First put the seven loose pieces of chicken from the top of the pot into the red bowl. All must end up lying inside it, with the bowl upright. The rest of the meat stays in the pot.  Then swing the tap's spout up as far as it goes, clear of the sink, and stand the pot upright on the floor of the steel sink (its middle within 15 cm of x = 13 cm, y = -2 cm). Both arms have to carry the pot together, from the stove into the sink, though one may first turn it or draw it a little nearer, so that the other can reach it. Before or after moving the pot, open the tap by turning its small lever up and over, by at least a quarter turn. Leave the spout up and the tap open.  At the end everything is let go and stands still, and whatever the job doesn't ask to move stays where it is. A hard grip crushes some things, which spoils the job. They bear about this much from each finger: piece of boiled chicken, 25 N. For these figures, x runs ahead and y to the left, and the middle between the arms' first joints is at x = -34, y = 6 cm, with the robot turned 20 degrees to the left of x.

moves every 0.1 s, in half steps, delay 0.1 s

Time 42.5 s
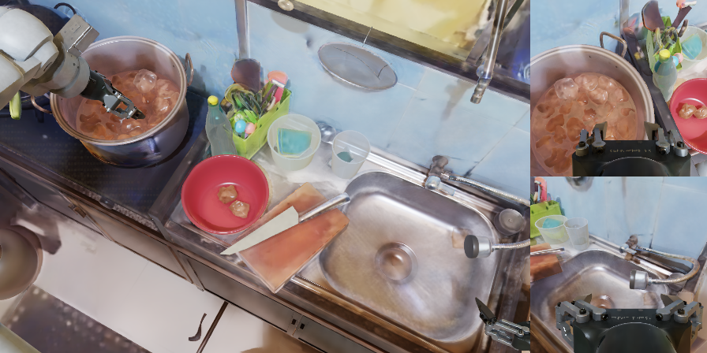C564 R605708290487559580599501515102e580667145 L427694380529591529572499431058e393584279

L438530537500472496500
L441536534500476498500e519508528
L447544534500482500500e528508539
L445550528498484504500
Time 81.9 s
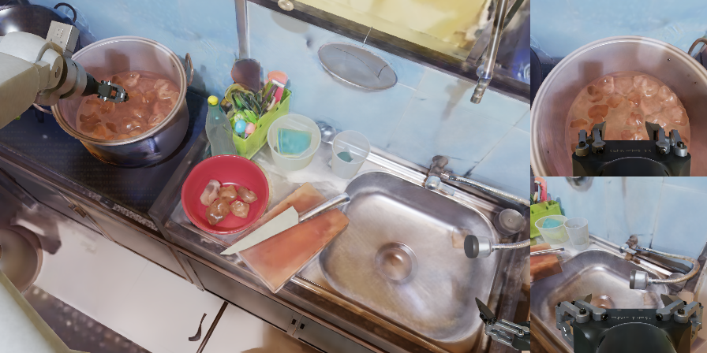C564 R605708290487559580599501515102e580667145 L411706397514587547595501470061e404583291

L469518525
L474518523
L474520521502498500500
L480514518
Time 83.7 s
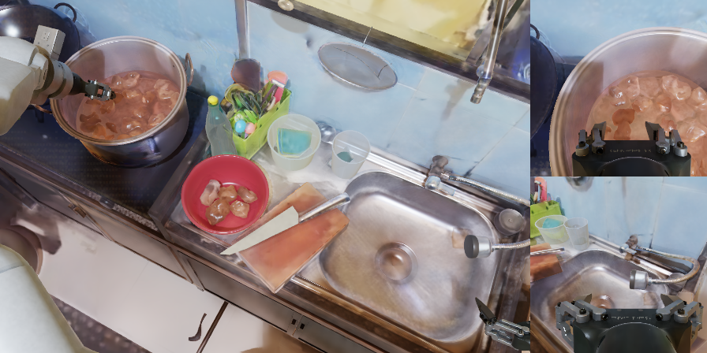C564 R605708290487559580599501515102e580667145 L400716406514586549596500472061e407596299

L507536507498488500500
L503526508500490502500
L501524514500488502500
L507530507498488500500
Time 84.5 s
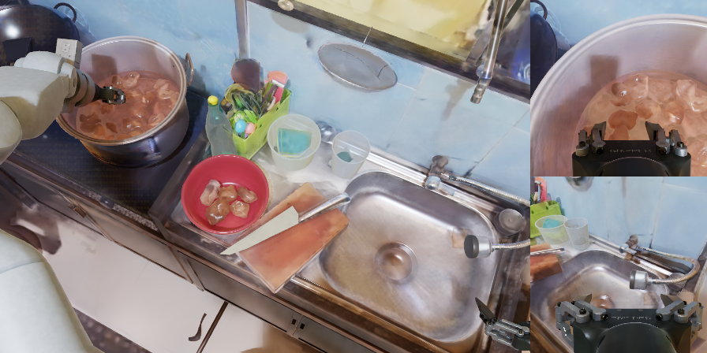C564 R605708290487559580599501515102e580667145 L402727410506587550599500488060e410604303

L499510508500500500490
L499510508500500500490
L499510508500500500490
L501506506500500500490
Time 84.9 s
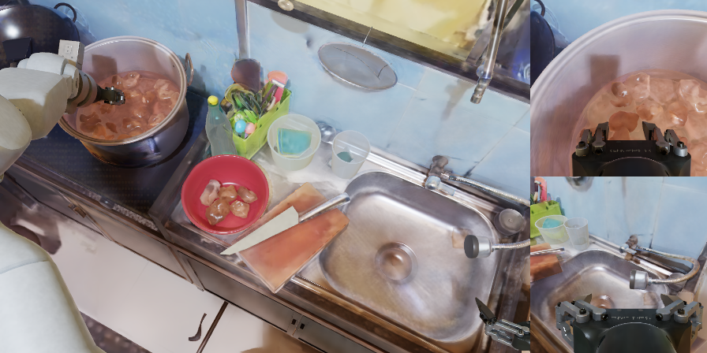C564 R605708290487559580599501515102e580667145 L402730411506587550599500488049e411606304

L498502502500500500490
L500498502500500500490
L500500500500500500490
L500500500500500500490
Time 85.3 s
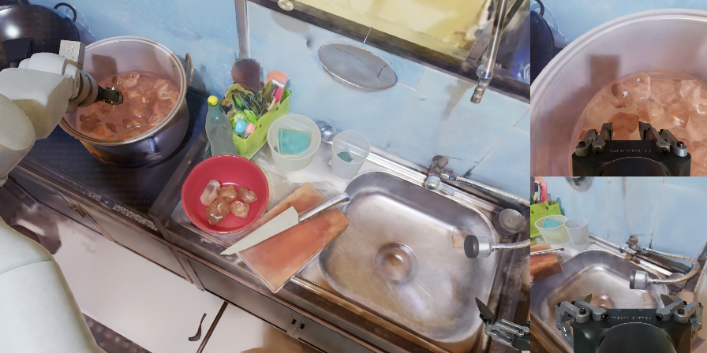C564 R605708290487559580599501515102e580667145 L402730412506587550599500488037e412607305

L500500500500500500490
L500500500500500500490
L500500500500500500490
L500500500500500500495
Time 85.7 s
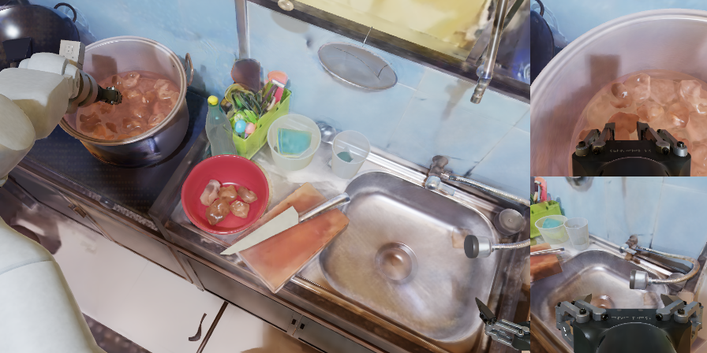C564 R605708290487559580599501515102e580667145 L402730412506587550599500488032e412607305

L500500500500500500495
L500500500500500500495
L500500500500500500505
hold
L502472498
L504442496
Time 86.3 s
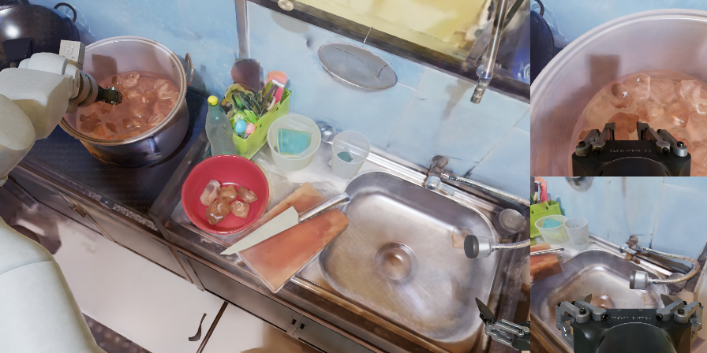C564 R605708290487559580599501515102e580667145 L403730411506587549599500488032e411606304

L518416484
L534412464500502498500
L555414446499504494500
L560416439499502494500
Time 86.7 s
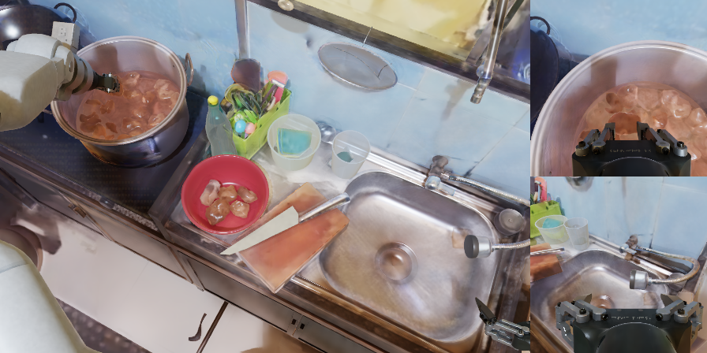C564 R605708290487559580599501515102e580667145 L407713408507586550599500487032e407593298

L565420433497504494500
L571422432497506492500
L562442437497506494500
L554464442496506496500
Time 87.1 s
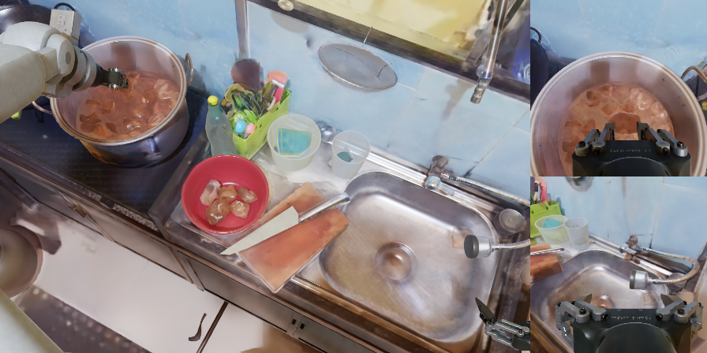C564 R605708290487559580599501515102e580667145 L419696397511586550599496485032e402578286

L550476444494506497500
L534482462
L536490462496504498500e515468486
L543496451494506499500e521464488
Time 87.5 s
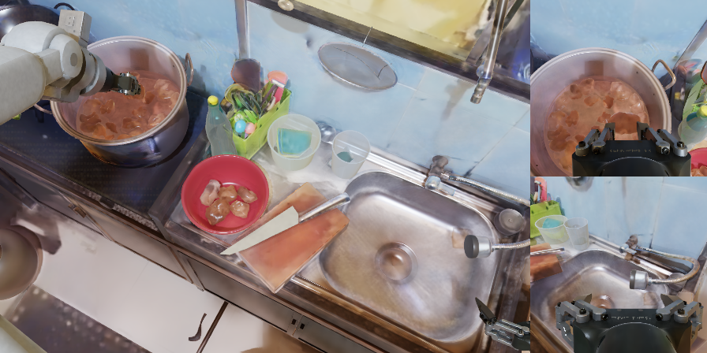C564 R605708290487559580599501515102e580667145 L428691388514587547598494482032e401572279

L554494444494510497500
L538498460496506496500
L536506458494506499500
L543510451494508499500e522474498
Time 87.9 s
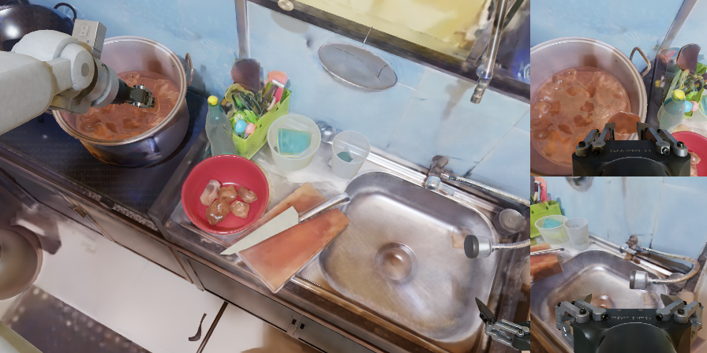C564 R605708290487559580599501515102e580667145 L436690379518588543597491477032e403567277

L554510444492510499500e528470497
L536508460494508499500
L536512460494506499500
L543514455494508499500e518484502
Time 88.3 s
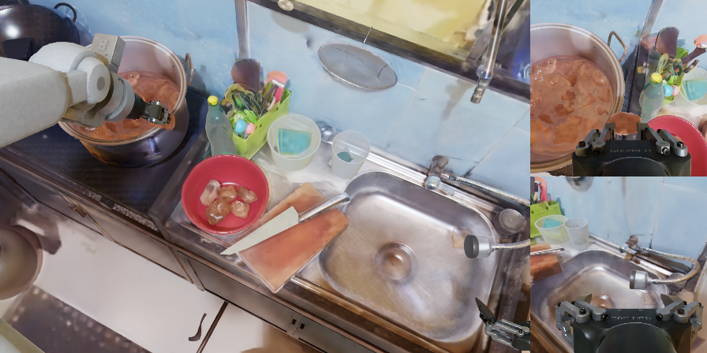C564 R605708290487559580599501515102e580667145 L445692370521590538595489472032e407563277

L557516446492510499500e525480503
L536510462494506499500
L534518462494506499500
L540528460494508501500
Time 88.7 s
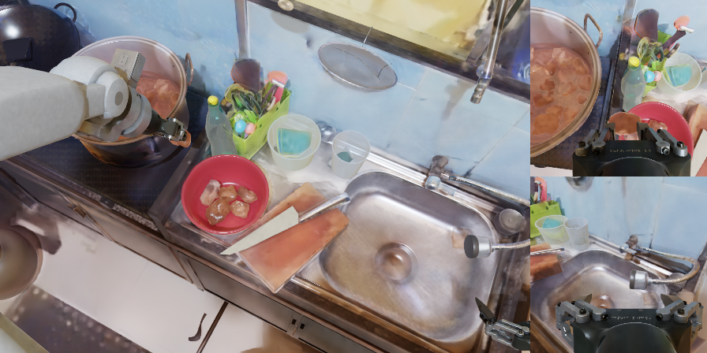C564 R605708290487559580599501515102e580667145 L453694362524591533594487468032e410561278

L551536450492510501500e526496521
L534526462494506499500e526494515
L529532467494506501500
L529548467492506503500
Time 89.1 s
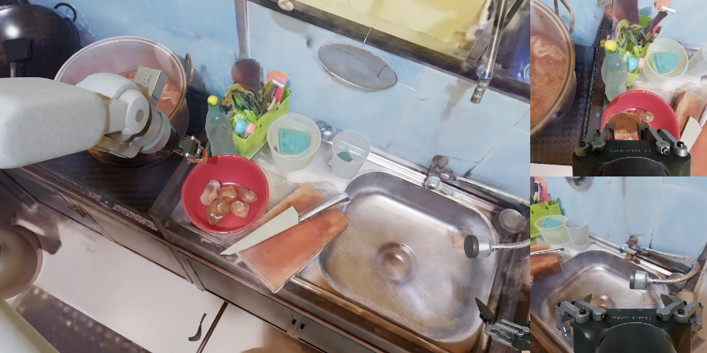C564 R605708290487559580599501515102e580667145 L461700354526593528592486464032e414561281

L538558458490506503500
L525538473494504501500
L520542478496504500500
L520556480496504502500
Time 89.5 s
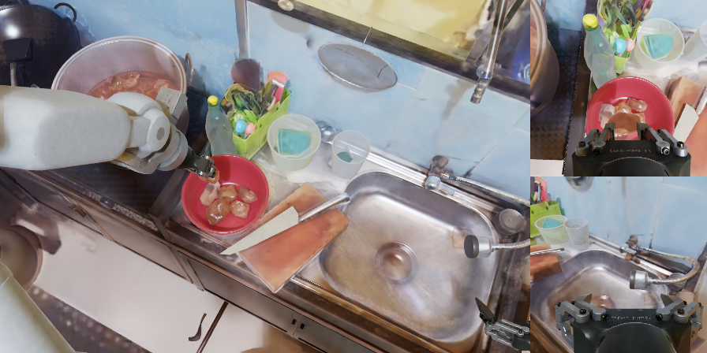C564 R605708290487559580599501515102e580667145 L467709348525594523591485461032e418564287

L521570474492504505500
L516548482494502505500
L511548491496502504500
L513558491496502504500e508544535
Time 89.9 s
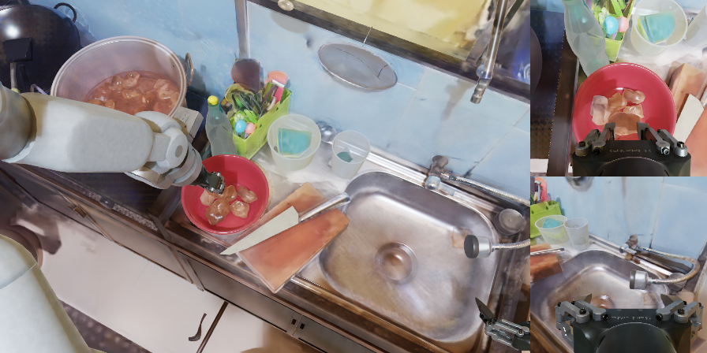C564 R605708290487559580599501515102e580667145 L470720344523595519591486460032e422570295

L512570485494502505500e508554539
L509550491
L506540495496502502500
L506536497
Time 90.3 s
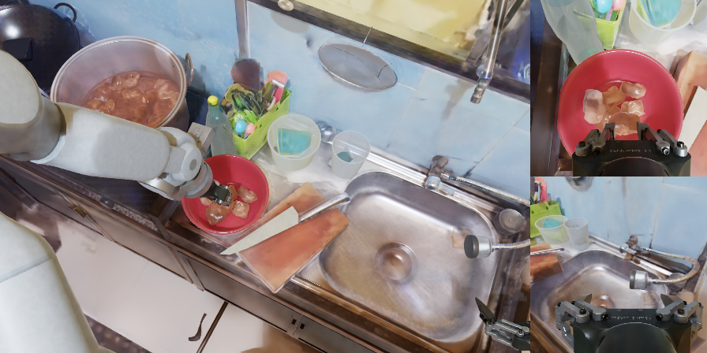C564 R605708290487559580599501515102e580667145 L473732342521597515590487459032e424578301

L508536495498502502500
L504530496498500502500
L504522498
L502518500498500502500
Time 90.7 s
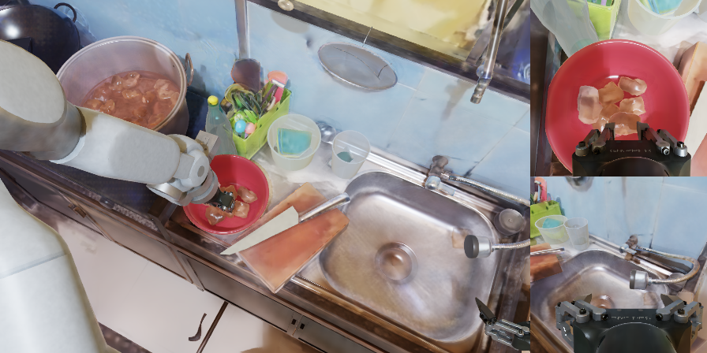C564 R605708290487559580599501515102e580667145 L474738340520597514590487459032e427583305

L504514500
L504512500
L502512500
L500514500
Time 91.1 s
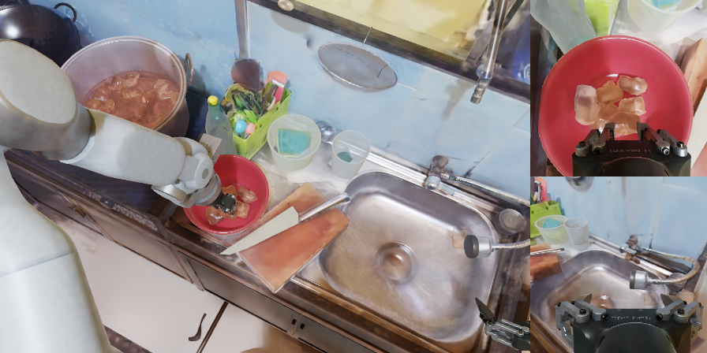C564 R605708290487559580599501515102e580667145 L474741340519597513590488459032e429585306

L502512500498500502500
L500506500
Le492506499
Le490504497
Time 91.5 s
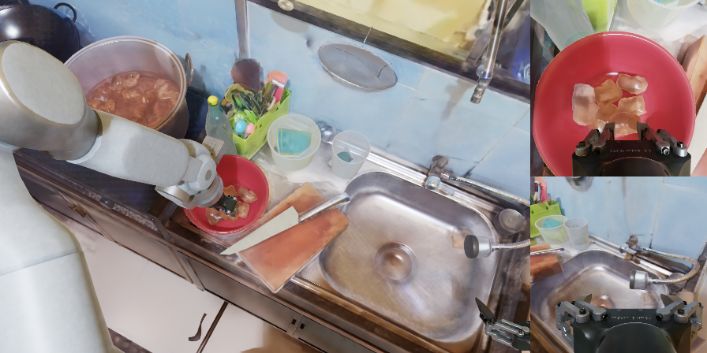C564 R605708290487559580599501515102e580667145 L475743340518598512590488459032e430586307

hold
hold
hold
L500500500500500500526
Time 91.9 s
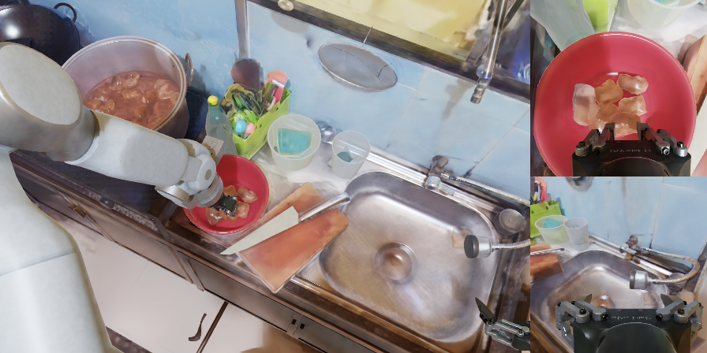C564 R605708290487559580599501515102e580667145 L475743340518598512590488459032e429587307

L500498500500500500526
L500498500500500500520
L500498500500500500506
L500464500
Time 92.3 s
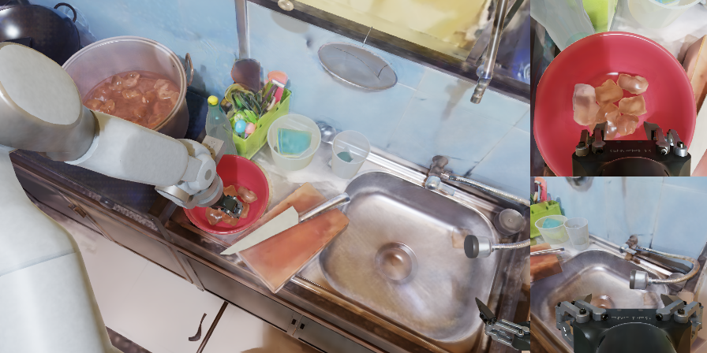C564 R605708290487559580599501515102e580667145 L475743340518598512590488459057e428585306

L500432502
L495402509506510495500
L487392507509520491500e436436432
L479390510511526489500e425444424
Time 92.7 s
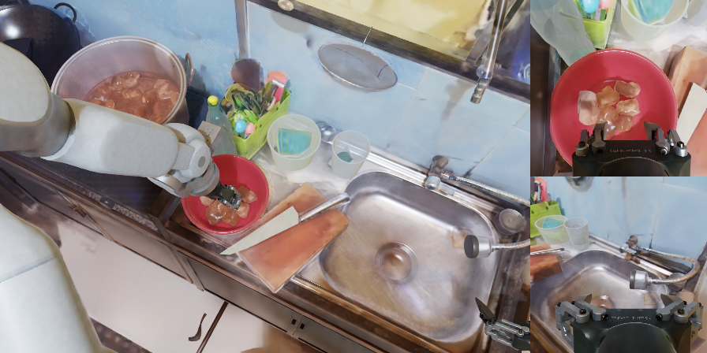C564 R605708290487559580599501515102e580667145 L474728341521597513588488453057e424577300

L477394512511530487500
L468416522509534493500
L459436529506534499500
L453450535504534504500e515472486
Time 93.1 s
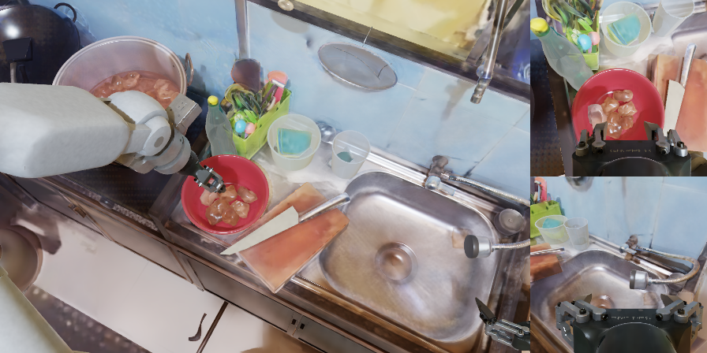C564 R605708290487559580599501515102e580667145 L469709344530594513573486433057e413568287

L450456542507534505500e526474495
L448464544505536510500
L448470544503536510500
L449474546505536510500
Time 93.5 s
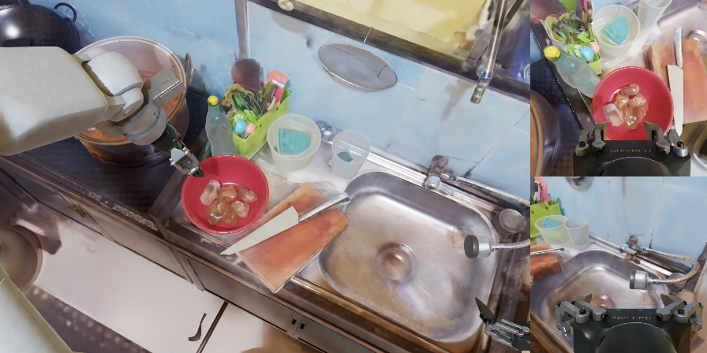C564 R605708290487559580599501515102e580667145 L460701350529595507552490415057e416564286

L446478542505534510500
L448480540503534512500
L448480542503536512500
L450482544503536512500
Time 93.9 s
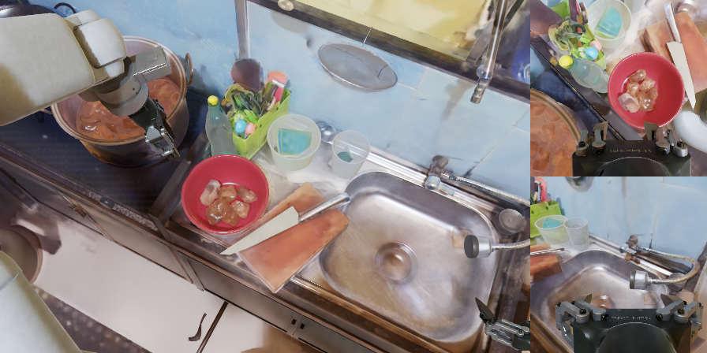C564 R605708290487559580599501515102e580667145 L450697358524597502528495404057e420564289

L448484542503534512500
L448484542503536512500e506518519
L448482542503536514500e502520518
L452484543503536512500
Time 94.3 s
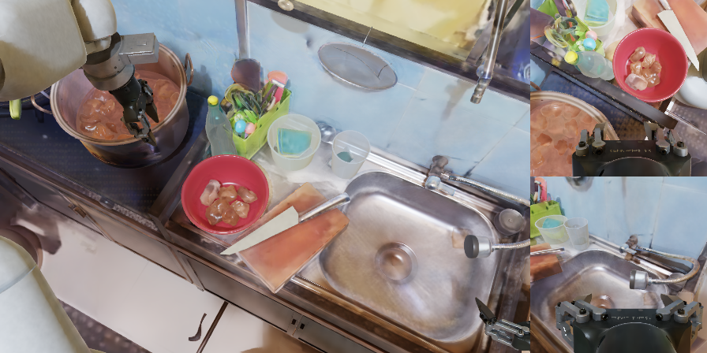C564 R605708290487559580599501515102e580667145 L439694365515599498502498400057e423567293

L454486541501536510500
L452494539501536512500
L452498541501536512500
L454512537499536512500
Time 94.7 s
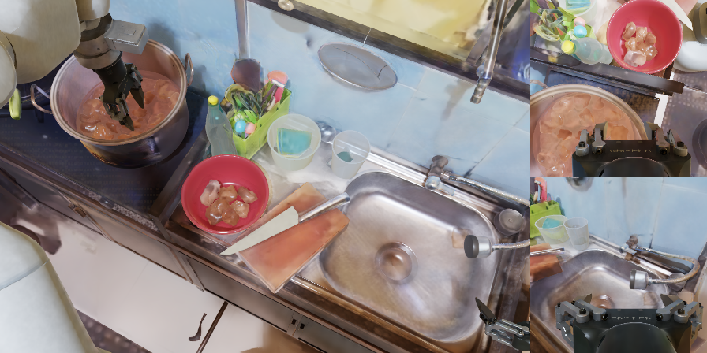C564 R605708290487559580599501515102e580667145 L429692373506600496475497403057e426572298

L452522537497534512500
L459540531493532511500
L465550528493528511500
L472546521495520509500
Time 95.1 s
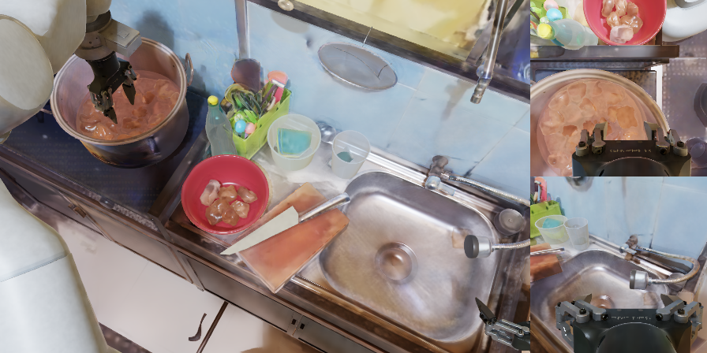C564 R605708290487559580599501515102e580667145 L420698379497600492453491412057e429580304

L484540516495514507500e500548520
L489534511496510504500e496544517
L495534507496506502500
L490526505496506502500
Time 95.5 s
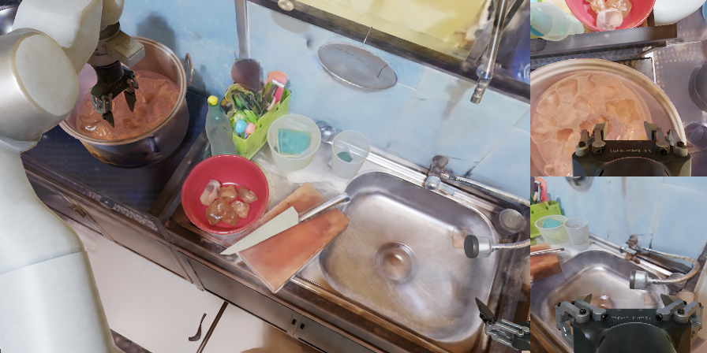C564 R605708290487559580599501515102e580667145 L417706381491599488445485418057e430590309

L494522505496506502500
L498516504
L498514504498502502500
L498514502498504502500
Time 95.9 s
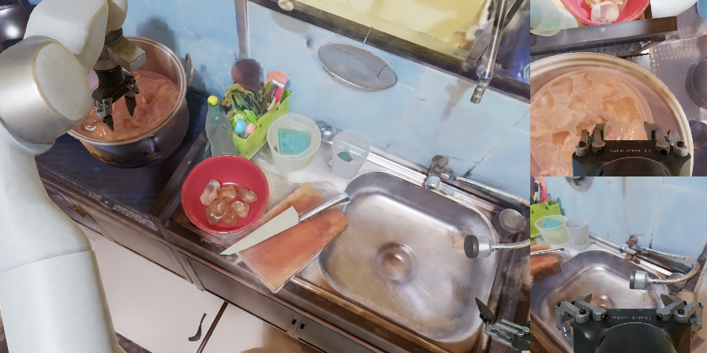C564 R605708290487559580599501515102e580667145 L415710382489599486443483420057e431594311

L498514502e492518503
L498512502498504502500e488518501
L500512502
L502506502
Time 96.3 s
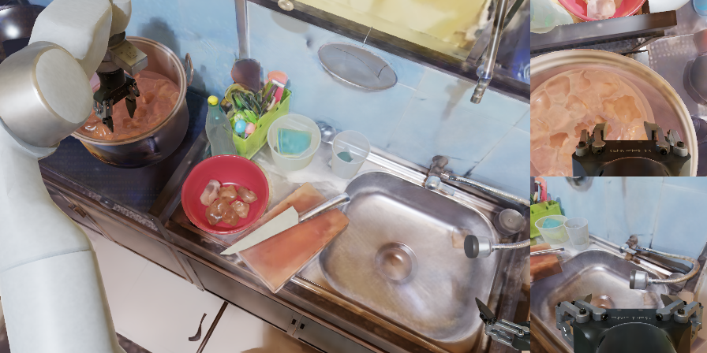C564 R605708290487559580599501515102e580667145 L415713382487598486441481421057e431598311

hold
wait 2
L497524494
L495544488498500500500
L494542483
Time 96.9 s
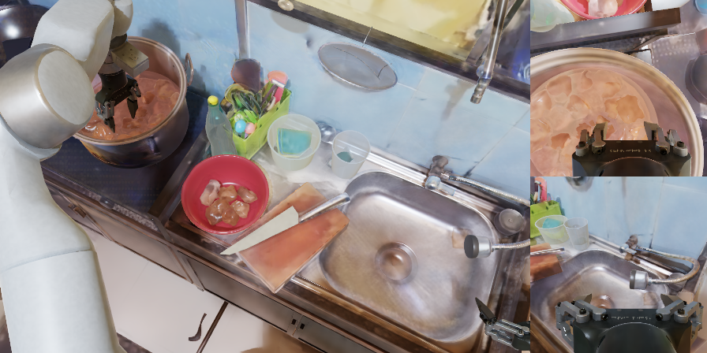C564 R605708290487559580599501515102e580667145 L415716382488598486441481421057e431599312

L493534487
L493528495
L493532489496500500500e488524501
L495526488e486524500
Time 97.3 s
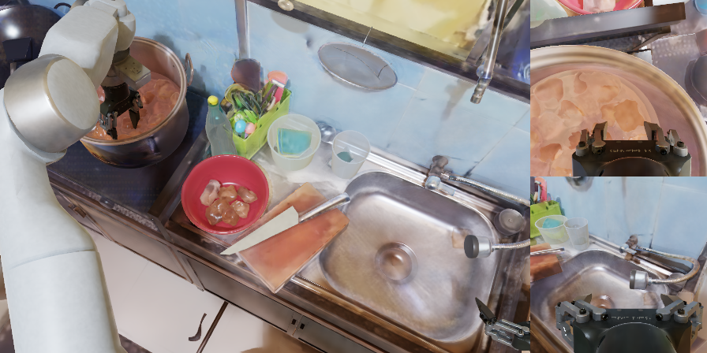C564 R605708290487559580599501515102e580667145 L414722380487598484441480422057e430603312

L500518496
L500514498500500498495
L498516496500500500495
L498516496500500500490
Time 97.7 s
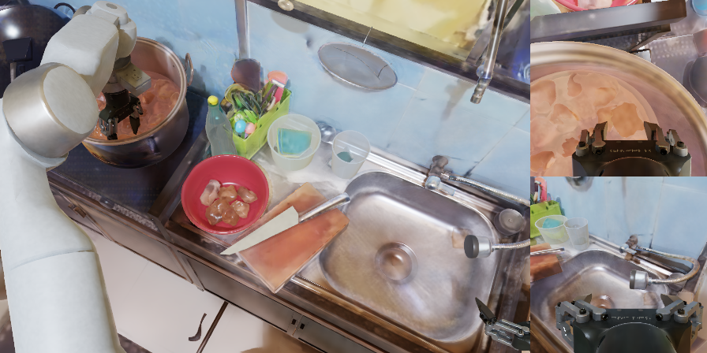C564 R605708290487559580599501515102e580667145 L413726379488598483441479422055e429606313

L500514496500500500490
L498516496500500500490
L498510498500500500490
L500506498500500500490
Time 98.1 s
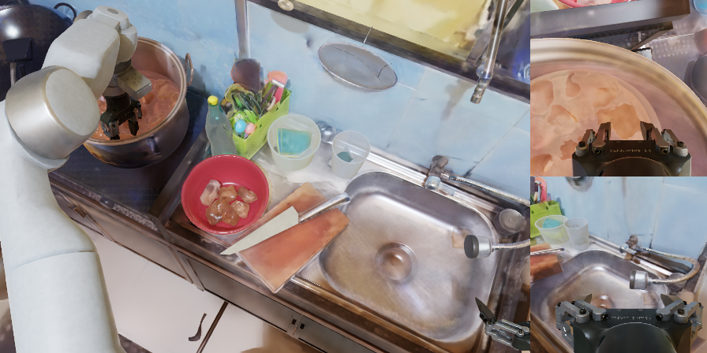C564 R605708290487559580599501515102e580667145 L413728379488598484441479422043e429607313

L500504498500500500490
L502504498500500500490
L502504498500500500490
L500506496498500500490e492508499
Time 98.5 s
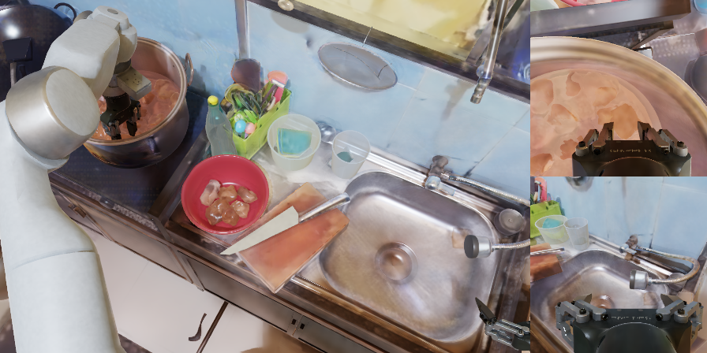C564 R605708290487559580599501515102e580667145 L413728379487598484441480422035e429607313

L500506496498500500490e492508499
L499508494500498498490
L499506494500498500490
L499506494498500500495
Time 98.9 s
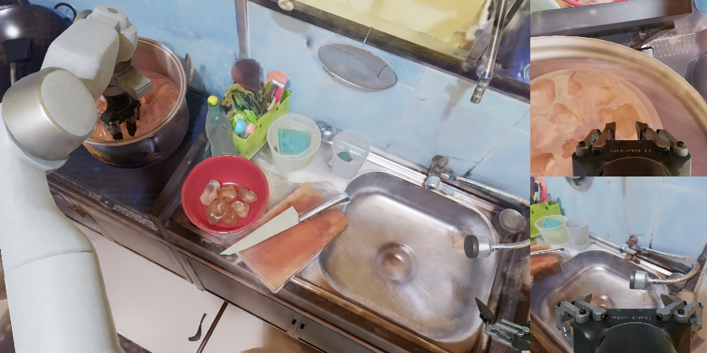C564 R605708290487559580599501515102e580667145 L413728379488598484441480422030e428608312

L499506494498500500490
L499506494498500500495
L499506492498500500495
L499506492498500500495
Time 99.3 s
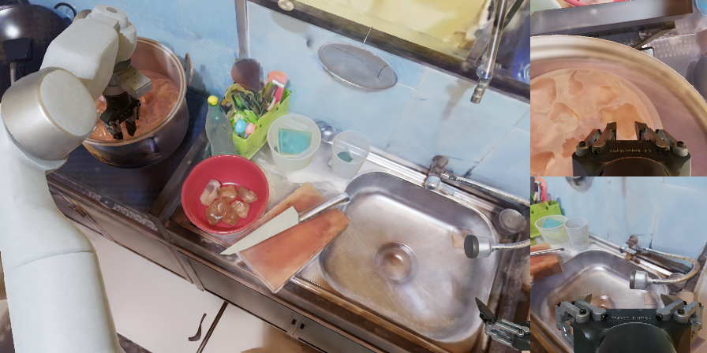C564 R605708290487559580599501515102e580667145 L413728380488598484441480422028e428608312

L499506492498500500505
L499508492
L499480492
L499452492
L508418495502502496500
L514398500505502493505
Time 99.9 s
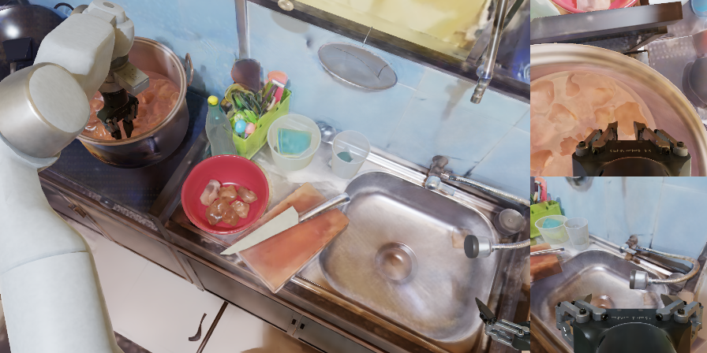C564 R605708290487559580599501515102e580667145 L413722378489598484441480422024e426603311

L520388498507504491500
L525388493509504489505e451426451
L546398481509508487500e450426445
L569410472509510487505
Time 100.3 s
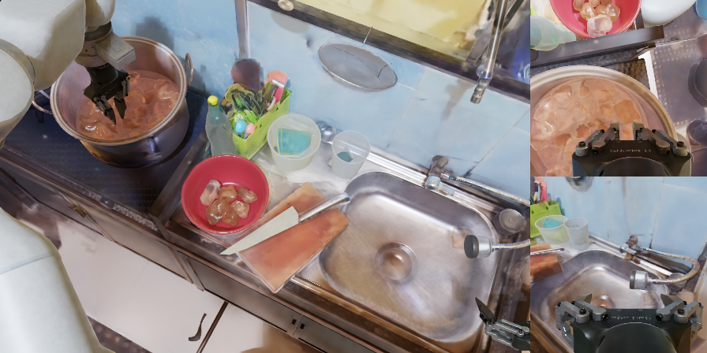C564 R605708290487559580599501515102e580667145 L417700378495599490439488422019e419588303

L579448463505512493500
L572478462504512496505
L570496456502514498500
L543494473502510500505
